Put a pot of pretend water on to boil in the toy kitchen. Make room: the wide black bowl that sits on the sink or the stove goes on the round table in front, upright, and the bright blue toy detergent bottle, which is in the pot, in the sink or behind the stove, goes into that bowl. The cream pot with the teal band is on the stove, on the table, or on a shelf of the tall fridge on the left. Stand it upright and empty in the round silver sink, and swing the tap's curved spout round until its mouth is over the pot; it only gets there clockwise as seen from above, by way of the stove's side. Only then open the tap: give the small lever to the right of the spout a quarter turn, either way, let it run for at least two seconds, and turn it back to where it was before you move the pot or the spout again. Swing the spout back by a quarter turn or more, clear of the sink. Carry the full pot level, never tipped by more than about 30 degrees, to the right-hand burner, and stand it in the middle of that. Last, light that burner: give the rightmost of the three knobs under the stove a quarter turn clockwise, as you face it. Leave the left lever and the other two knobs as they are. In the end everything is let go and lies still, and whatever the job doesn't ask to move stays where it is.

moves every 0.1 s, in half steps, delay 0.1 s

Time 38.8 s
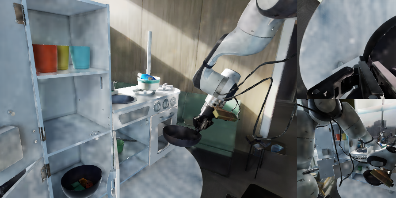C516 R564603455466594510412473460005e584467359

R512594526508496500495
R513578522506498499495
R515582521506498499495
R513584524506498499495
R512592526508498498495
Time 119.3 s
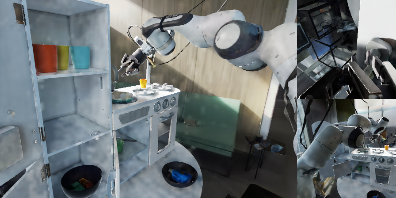C516 R462532493428569507554562443032e570495386

R525426472463542508507
R523430476463544508500
R519442473465544508508
R512450471465544508500
R502466463465546508507
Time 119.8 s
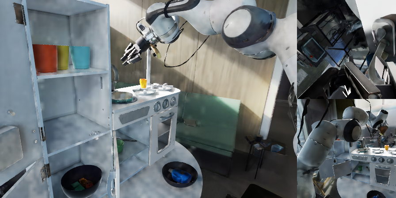C516 R466515490428569511531547417044e572486379

R493476461465546510500
R488488456467548509508
R485496452467548507500
R484504446467548507507
R483508442467548507500
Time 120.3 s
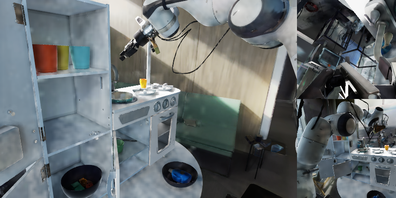C516 R463511485429569516507530405052e572480373

R483512442469548507508
R485514442469548507500
R484520444469546507507
R484524444468546505500
R479544462478536503505
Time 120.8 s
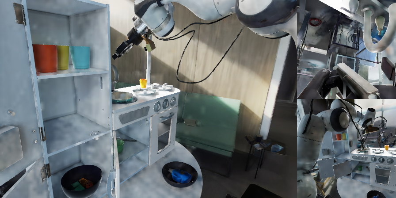C516 R457511476431570521478508403062e570475366

R475560479486524501500
R475572497494514501500
R478578511500508500500
R502560528
R525540538
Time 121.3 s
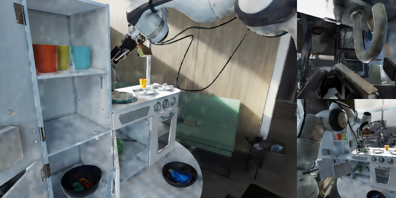C516 R452520473433571523467499406065e568475364

R536520551
R538508559
R525506568
R512508573
R494510573
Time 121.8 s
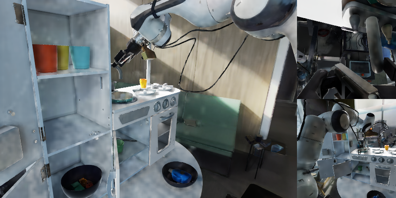C516 R459522482435571525463499407065e568477367

R480510568502494502500
R474510561502494502500
R477510544
R475508536
R474508530
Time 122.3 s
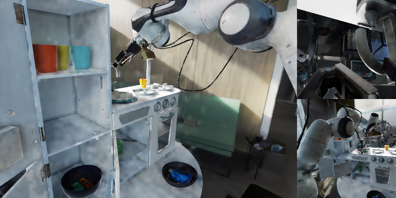C516 R458523491434571525465500406065e565485375

R473506526
R473506524
R475506524
R475508524
R478508521
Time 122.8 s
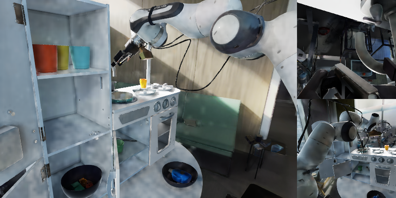C516 R454523494434571524465500406065e562490378

R482508518
R487508513
R490508510
R493508508
R495508507
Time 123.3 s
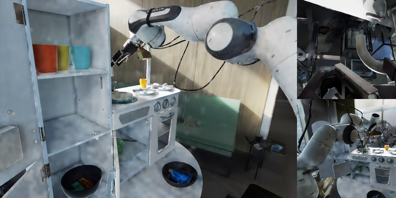C516 R453523496434571524465500406065e561494380

R497508505
R497506505
R498504500
hold
hold
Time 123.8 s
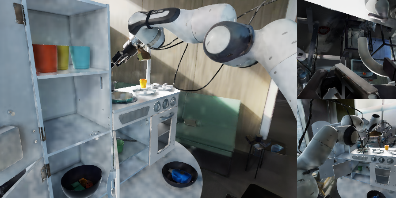C516 R452524496434571524465500406065e560495381

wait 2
R515476493
R528456488
R550456468497506497500
R573466449494512491500
R566484449494510491500
R568514438491514488488
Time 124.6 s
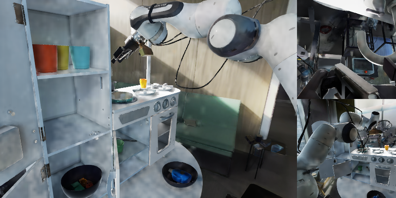C516 R456517494435571526463500407065e563489377

R571540431491520486488
R570558429490522484492
R575564422492524481493
R578564415492526481493
R576558418492524483494
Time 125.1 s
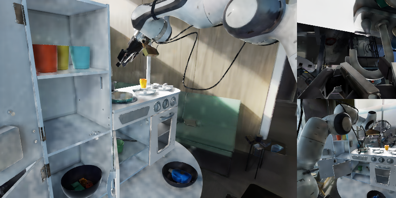C516 R463523486443578527454498411049e567479369

R580556415492524483493
R580556415493524485492
R577552420495524485493
R562540435497518488500
R555534441498516490493
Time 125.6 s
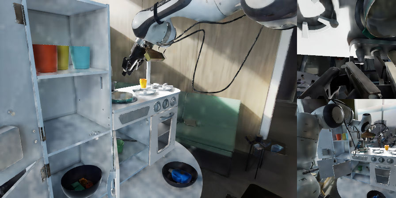C516 R473532475455584530443498418038e571471359

R550528448499514494493
R547528453499512494494
R542524458499510496500
R537520463499510496500
R532516466499508496500
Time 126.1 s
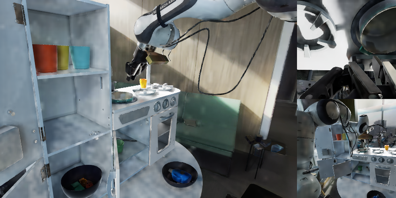C516 R479537468462587530436499423031e573467354

R530514469501508496500
R528514469502506498500
R528514469500506498500
R525512472
R522510479
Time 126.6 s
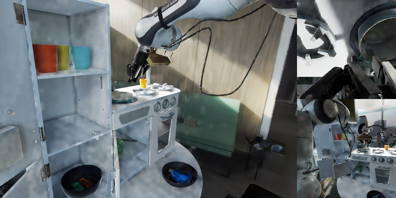C516 R481539466465588530434499425031e574466352

R518506482
R517504484
R515504484
R515502484
R513504485
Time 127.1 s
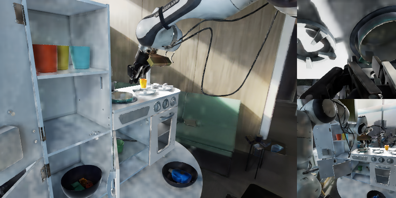C516 R482540465465588531433499425031e575465350

R512504487
R507504492
R503502497
hold
R497500505
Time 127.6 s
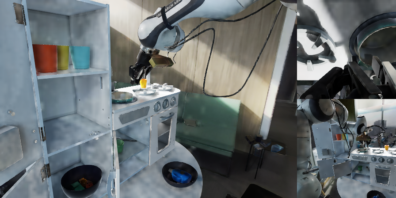C516 R484540463465588531433500426031e577464349

R497500505
R497500505
R497500505
R497500505
R497500505
R497500505
R497500505
R497500505
R495500505
R495500505
R497500503
R497502503
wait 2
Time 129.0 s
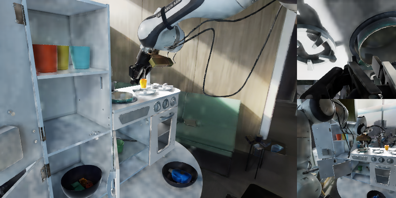C516 R483540463465588531433500426031e576464349

hold
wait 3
R493522506
R485542514
R485542514
R480546521
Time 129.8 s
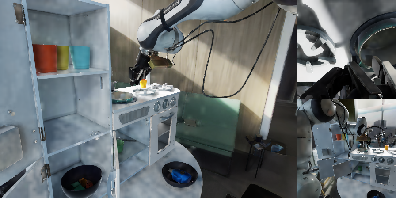C516 R483543464465589531433500426031e575465350

R480542521
R480538521
R483530516
R485526514
R487520513
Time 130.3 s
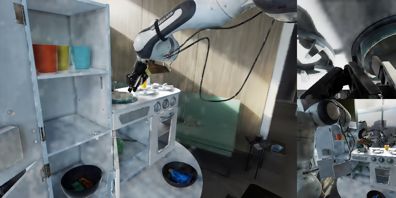C516 R480551467466589531433500426031e572468354

R486518511
R488516511
R488516509
R488516509
R490512508
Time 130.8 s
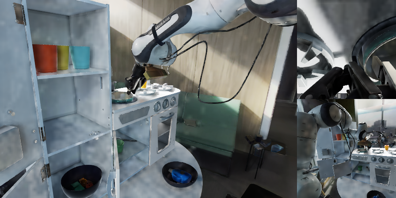C516 R479555468466589531433500426031e570470357

R491508506
R493504506
R495500503
R497500503
R496500501
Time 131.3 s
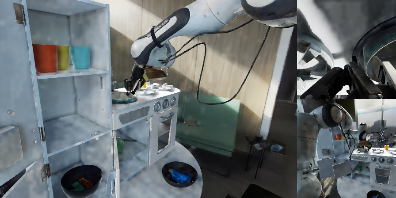C516 R478556469466589531433500426031e569470358

hold
hold
hold
hold
hold
hold
